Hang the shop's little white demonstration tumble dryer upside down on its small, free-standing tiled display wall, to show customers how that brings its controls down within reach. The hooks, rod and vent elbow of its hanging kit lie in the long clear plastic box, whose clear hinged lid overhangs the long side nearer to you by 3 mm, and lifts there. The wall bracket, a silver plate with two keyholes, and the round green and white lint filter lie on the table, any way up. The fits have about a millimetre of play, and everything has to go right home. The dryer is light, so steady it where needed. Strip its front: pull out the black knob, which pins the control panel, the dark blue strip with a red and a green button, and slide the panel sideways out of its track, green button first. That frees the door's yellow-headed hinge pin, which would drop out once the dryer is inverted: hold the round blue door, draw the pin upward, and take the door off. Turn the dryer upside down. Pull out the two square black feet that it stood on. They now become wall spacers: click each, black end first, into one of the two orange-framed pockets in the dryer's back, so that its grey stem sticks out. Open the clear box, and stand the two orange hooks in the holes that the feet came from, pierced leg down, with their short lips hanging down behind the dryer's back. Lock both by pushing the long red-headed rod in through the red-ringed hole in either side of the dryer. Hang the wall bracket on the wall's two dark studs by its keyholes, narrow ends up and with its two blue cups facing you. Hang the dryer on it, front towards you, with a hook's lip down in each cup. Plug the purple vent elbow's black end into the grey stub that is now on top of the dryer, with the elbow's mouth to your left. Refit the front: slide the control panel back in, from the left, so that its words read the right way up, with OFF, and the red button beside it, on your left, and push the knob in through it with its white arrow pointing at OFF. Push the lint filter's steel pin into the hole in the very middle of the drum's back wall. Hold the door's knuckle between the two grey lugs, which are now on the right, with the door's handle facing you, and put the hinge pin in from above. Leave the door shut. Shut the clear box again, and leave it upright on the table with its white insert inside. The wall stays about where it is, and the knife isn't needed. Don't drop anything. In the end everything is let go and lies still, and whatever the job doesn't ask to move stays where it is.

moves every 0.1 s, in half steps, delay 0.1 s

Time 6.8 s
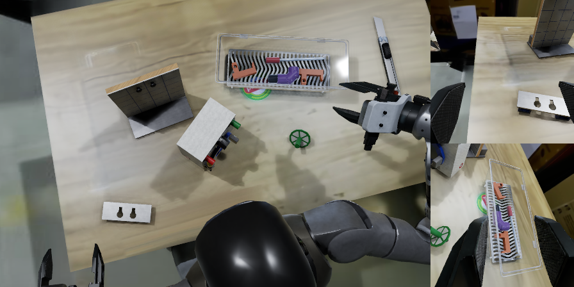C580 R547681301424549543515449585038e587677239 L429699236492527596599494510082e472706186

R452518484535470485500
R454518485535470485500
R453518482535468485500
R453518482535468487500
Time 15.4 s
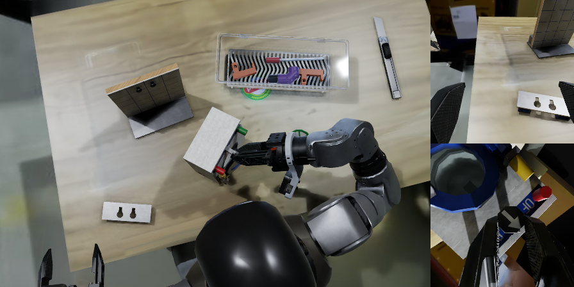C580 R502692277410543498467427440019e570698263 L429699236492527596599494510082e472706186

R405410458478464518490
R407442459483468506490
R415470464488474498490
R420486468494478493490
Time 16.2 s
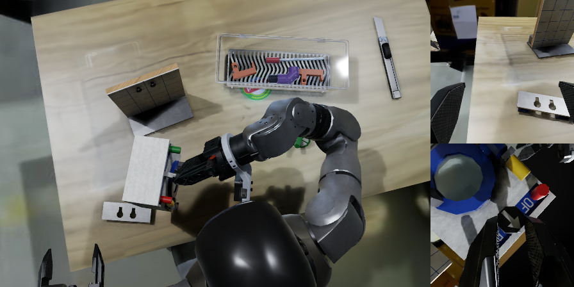C580 R476679264415540467490424436019e548688287 L429699236492527596599494510082e472706186

R447504482508492495490
R451518488511496493490
R447526487517496494490
R439526479520492492490
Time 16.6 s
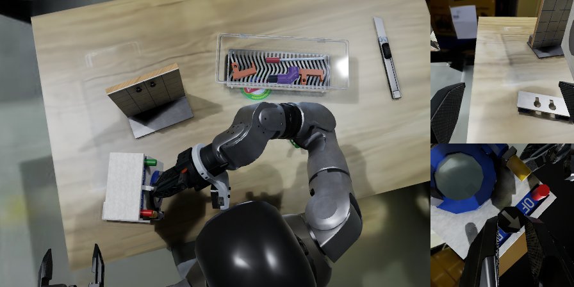C580 R467683260420548464490430430019e537686289 L429699236492527596599494510082e472706186

R441536480524492492490
R444546485527494491490
R452544493526496495490
R454546498527496495490
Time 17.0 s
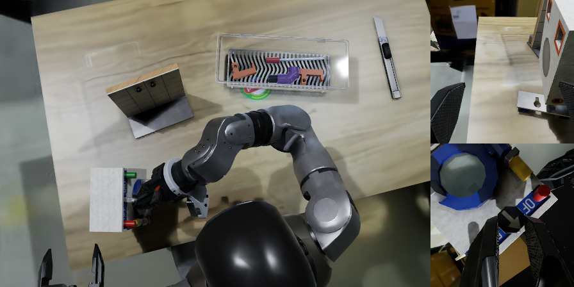C580 R458692256427559467489442420019e526684287 L429699236492527596599494510082e472706186

R453548500529496496490
R463552501528496493490
R470574519535500487490
R474594531542500484490
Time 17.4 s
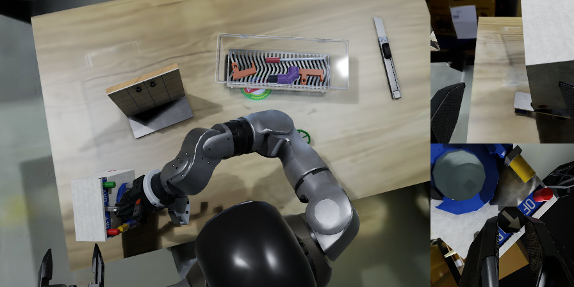C580 R449694252425559469495449414019e519683285 L429699236492527596599494510082e472706186

R483602534542502479490
R492626550548504473490
R498644563556504470490
R511640562549504467490
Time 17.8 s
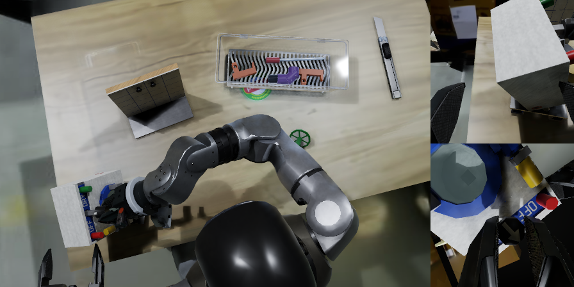C580 R440695252422558476498459409020e514681282 L429699236492527596599494510082e472706186

R532634546535502464490
R500500500500500500490
R500500500500500500500
R491464501500500506500
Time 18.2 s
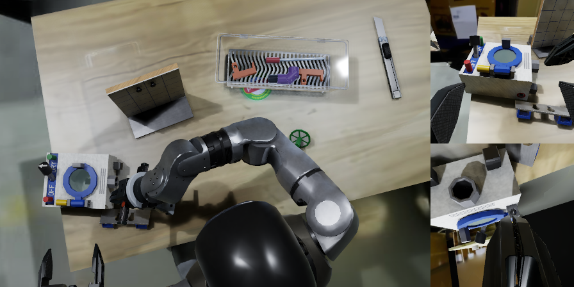C580 R441708258429569489491476403000e513682281 L429699236492527596599494510082e472706186

R510506497500498494500
R500494500
R496490500
R494490498
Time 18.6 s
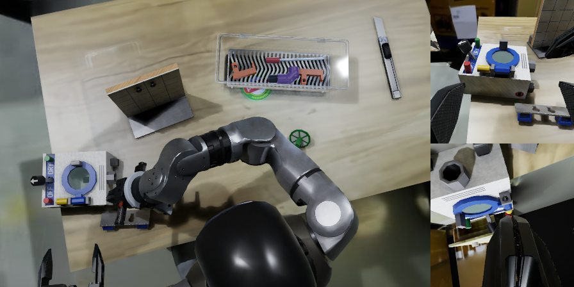C580 R442707258430570490491477403000e512681281 L429699236492527596599494510082e472706186

R494490498
R496490500499500504540 L490496505493498502460
R497488503500498504540 L480490508486498503460
R495488502501498503532 L472488511479496505470
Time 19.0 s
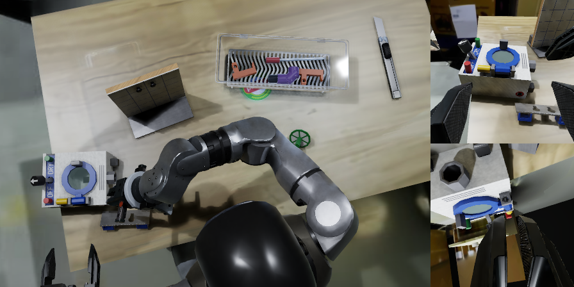C580 R442707258430571490491476403019e512681281 L428698237492529595599495510059e471705185

R496488505501498503513 L472488513479494505489e454464474
R494488504 L478492509483494504500e469466475
R495488502 L481492510484498503500
R493488506503500503500 L476488512483496506500
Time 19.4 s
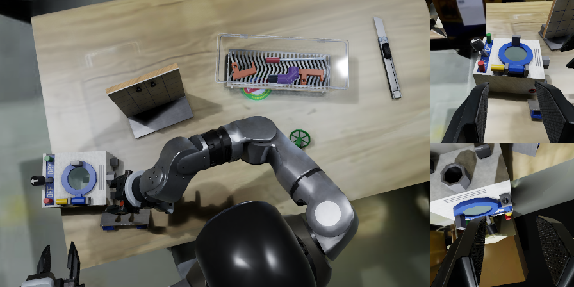C580 R442708258431571489492477403042e512681282 L424697238488540591599500513039e463700182

R495488509 L470488512479494509500
R495488509 L473490509482492508500
R495488507504500501500 L471492508481492512500
R493488506 L467492507479492516500
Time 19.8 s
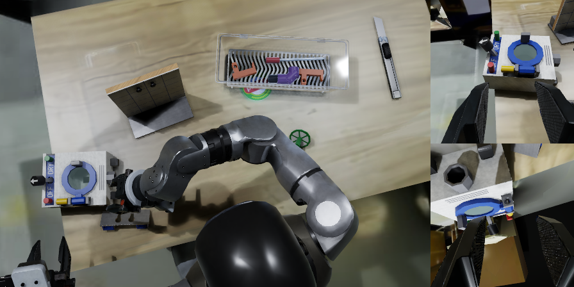C580 R443708259431572489492478403042e513681282 L420695241485550585599505514039e456695182

R495488509 L463490508475492521500
R494488504 L473492505484492515500
R494486504501498503500 L470494506485492518500
R495486507504498501500 L467494507483492523500
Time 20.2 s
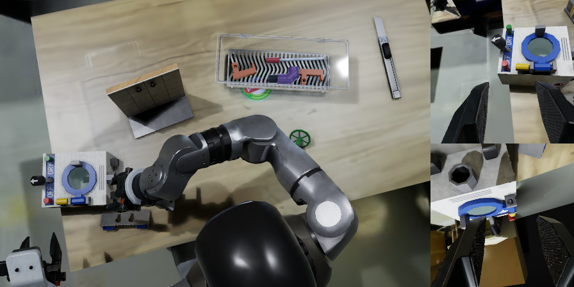C580 R443708260432572490492479403042e512680282 L416694242479559578598516515039e450689182

R495488507 L466492506480492525500
R495488507502498501500 L465490508480492531500
R495488507 L460490509480492535500
R495488507 L470490506487494529500
